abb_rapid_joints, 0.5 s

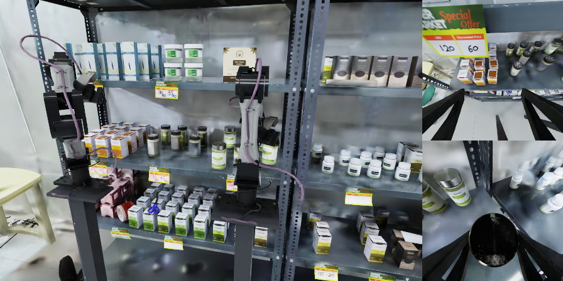R joints 2 90 42 8 27 19, 400 -374 115, 69 -43 -58, -51 -86 3, 66. L joints 41 36 59 -63 33 26, 192 356 308, 84 1 -54, 0 -100 -2, 90. Camera -730 -366 477, 93 22 -31, 23 -97 0
T_ROB_R: MoveAbsJ [1.7,89.7,41.8,7.5,26.9,19.0], vmax, fine, tool0;
T_ROB_R: g_MoveTo 65.6;
T_ROB_L: MoveAbsJ [41.2,36.4,59.3,-62.9,33.1,26.3], vmax, fine, tool0;
T_ROB_L: g_MoveTo 89.6;

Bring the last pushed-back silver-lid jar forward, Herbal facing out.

T_ROB_R: MoveAbsJ [-2.7,66.3,27.1,8.8,6.1,3.5], vmax, fine, tool0;
T_ROB_R: g_MoveTo 51.9;
